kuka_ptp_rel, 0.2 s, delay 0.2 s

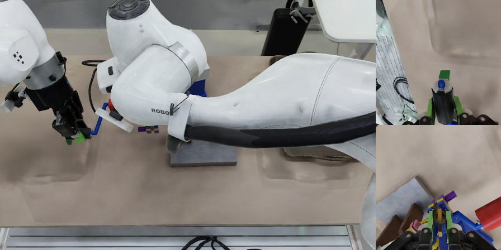R joints 32 16 20 -96 -7 110 -94, 410 74 176, 1 -1 -100, 51 86 0, 19. L joints -21 -11 8 -133 -17 105 -100, 381 251 146, -32 -25 -91, 94 3 -34, 30. Camera -13 -7 858, 51 -2 -86, -1 -100 2

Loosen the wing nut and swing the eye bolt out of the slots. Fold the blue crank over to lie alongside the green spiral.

R: PTP_REL {A1 0.01, A2 -0.08, A3 0.02, A4 -0.14, A5 -0.04, A6 0.14, A7 0.03}
R: GRIP(0.3)
L: GRIP(0.0)
